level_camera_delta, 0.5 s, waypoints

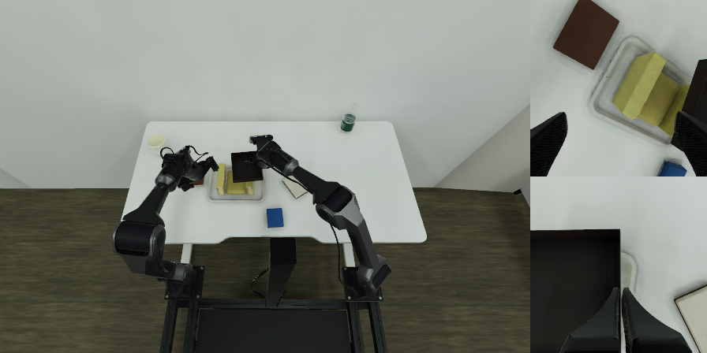R -10 906 578, -12 91 39, 99 8 13, 3. L -221 874 502, 13 93 34, 82 -30 49, 99. Camera 1033, 1 87 50, 100 -1 0

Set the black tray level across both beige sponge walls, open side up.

R459497482507514499499 L491493484503485491501
